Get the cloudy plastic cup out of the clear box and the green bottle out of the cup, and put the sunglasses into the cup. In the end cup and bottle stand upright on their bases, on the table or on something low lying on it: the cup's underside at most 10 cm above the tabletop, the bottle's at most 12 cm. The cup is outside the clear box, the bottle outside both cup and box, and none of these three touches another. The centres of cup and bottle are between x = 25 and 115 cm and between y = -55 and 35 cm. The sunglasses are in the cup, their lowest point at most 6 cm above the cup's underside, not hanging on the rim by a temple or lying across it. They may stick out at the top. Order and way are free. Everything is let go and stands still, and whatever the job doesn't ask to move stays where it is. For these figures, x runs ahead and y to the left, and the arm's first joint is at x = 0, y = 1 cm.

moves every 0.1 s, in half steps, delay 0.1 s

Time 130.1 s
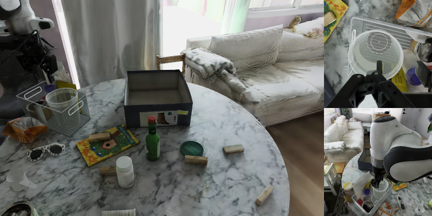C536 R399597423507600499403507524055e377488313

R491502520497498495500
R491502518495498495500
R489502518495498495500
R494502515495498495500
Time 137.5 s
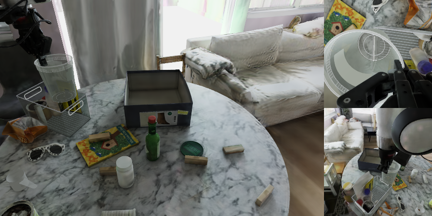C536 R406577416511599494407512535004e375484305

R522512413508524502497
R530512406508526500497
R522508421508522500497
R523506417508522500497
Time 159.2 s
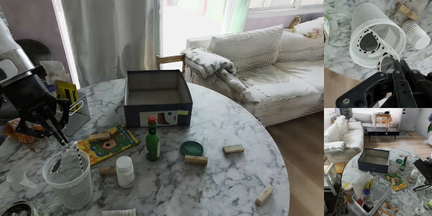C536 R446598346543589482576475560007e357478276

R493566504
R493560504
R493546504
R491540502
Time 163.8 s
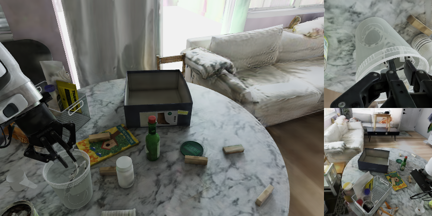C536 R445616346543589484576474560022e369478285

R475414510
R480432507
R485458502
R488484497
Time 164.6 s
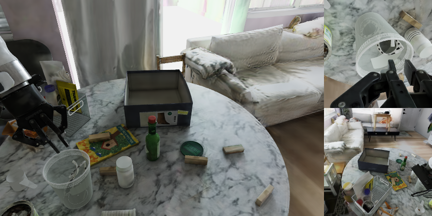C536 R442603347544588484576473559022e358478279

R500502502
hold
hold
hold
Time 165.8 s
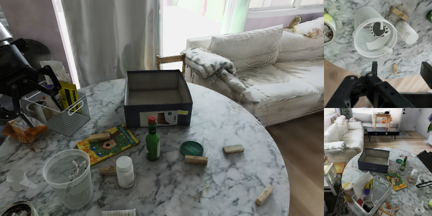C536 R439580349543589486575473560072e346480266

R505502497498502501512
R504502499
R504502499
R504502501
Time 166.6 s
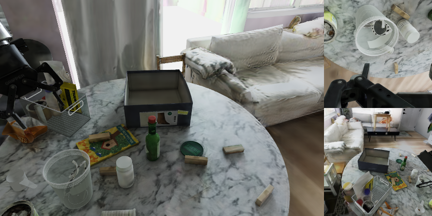C536 R439581348543589485576474560089e346480266

R504496501
hold
hold
hold
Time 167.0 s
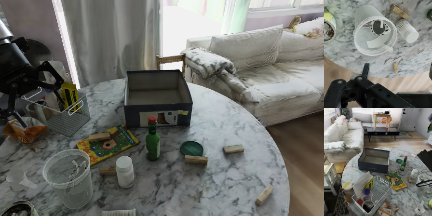C536 R439580348543589484576474560089e347480267

hold
hold
hold
hold
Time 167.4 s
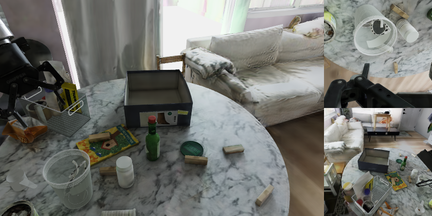C536 R440580348543589484576474559089e347480267

hold
hold
hold
hold
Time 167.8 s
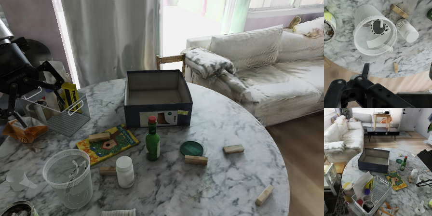C536 R440580348543589484576474559089e347480267

hold
hold
hold
hold
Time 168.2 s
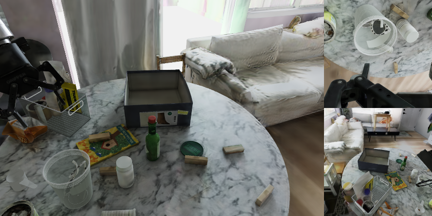C536 R440580348543589484576474559089e347480267

done
